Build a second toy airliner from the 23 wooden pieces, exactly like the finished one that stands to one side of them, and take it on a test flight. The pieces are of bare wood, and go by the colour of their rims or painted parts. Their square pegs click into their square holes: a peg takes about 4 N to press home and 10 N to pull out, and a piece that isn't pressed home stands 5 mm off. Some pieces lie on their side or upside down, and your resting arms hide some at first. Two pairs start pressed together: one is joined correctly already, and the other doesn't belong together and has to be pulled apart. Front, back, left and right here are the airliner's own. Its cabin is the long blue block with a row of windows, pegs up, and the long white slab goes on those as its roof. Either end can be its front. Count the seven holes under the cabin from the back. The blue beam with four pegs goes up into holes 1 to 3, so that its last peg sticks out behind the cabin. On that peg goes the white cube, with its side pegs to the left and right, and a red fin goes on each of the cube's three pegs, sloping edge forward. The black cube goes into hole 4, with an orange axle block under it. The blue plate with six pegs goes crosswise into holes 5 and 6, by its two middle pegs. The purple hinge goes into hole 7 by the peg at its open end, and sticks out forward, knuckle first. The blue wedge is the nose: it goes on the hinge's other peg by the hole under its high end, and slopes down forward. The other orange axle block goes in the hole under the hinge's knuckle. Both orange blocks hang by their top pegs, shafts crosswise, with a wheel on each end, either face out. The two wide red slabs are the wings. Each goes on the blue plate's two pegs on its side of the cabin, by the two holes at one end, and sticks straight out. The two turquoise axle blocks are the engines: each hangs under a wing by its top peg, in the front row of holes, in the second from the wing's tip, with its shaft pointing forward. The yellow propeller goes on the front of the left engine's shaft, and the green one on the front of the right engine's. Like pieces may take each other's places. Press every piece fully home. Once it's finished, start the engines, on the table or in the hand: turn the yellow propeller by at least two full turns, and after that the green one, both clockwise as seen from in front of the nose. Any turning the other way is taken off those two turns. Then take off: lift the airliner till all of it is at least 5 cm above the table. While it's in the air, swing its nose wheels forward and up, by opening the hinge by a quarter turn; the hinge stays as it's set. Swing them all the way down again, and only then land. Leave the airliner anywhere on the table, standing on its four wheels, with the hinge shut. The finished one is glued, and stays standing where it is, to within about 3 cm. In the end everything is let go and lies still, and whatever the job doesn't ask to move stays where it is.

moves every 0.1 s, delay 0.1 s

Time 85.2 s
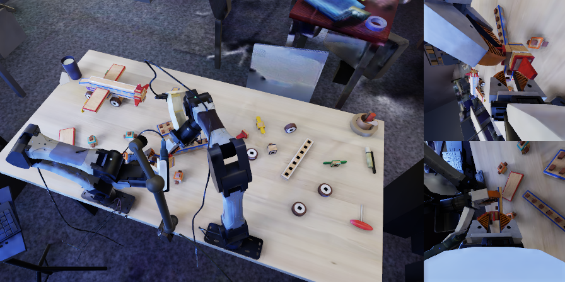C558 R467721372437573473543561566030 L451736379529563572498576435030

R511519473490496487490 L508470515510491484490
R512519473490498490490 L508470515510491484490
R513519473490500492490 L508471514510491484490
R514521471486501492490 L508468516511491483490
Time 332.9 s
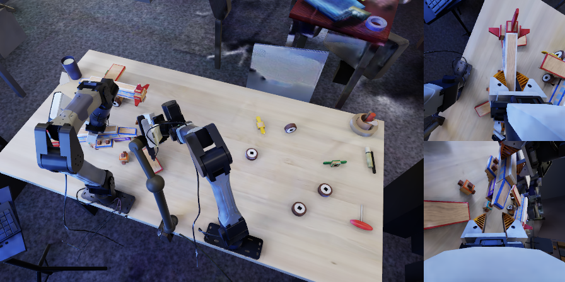C558 R433742415416547525476425561051 L390730401451587500491495599031

L498501504
L498501504
L498501503
L498501502
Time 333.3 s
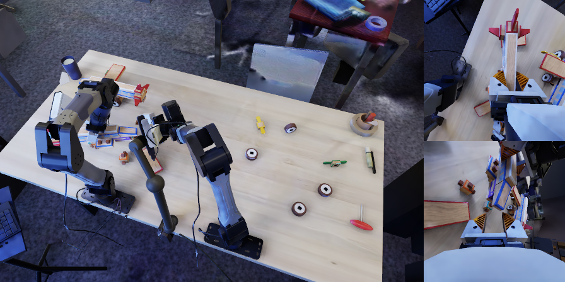C558 R433742415416547525476425561051 L390730401451587501491494599031

L498501502
L498500501
hold
hold
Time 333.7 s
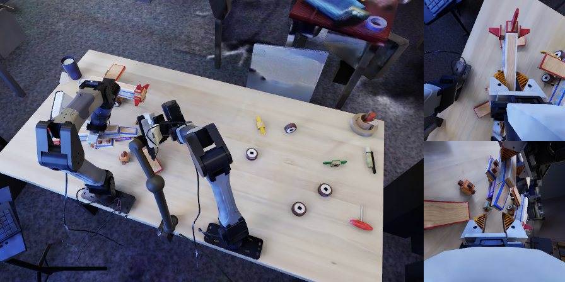C558 R433742415416547525476425561051 L390731402449586500491494599031

hold
hold
hold
hold
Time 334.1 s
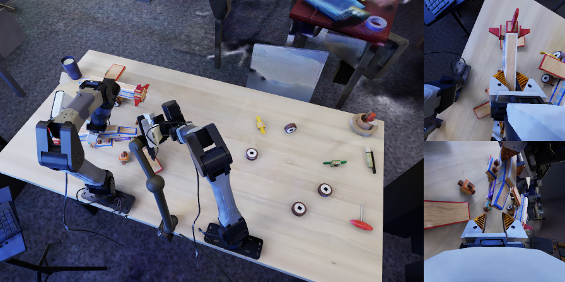C558 R433742415416547525476425561051 L389730402448586500491494599031

L499502495
L497504489500500501490
L495506484500500502490
L494505482501500503490
L494503484502501503490
L494503485503501503490
